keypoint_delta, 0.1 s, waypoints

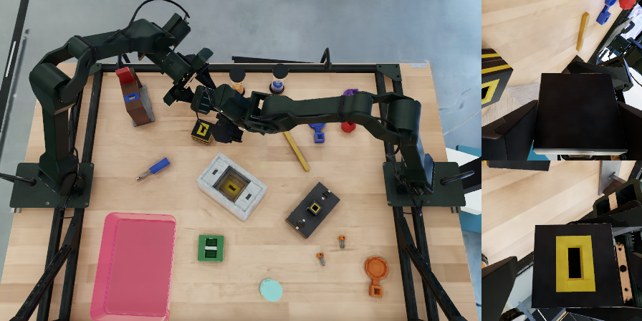R -81 812 433, -57 58 58, -75 -66 -7, 80. L -92 814 443, 74 41 -53, 62 -73 30, 54. Camera 932, -1 95 31, 100 1 0

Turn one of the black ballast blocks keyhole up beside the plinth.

R497500502502500499501502499 L500500501475530486526470511
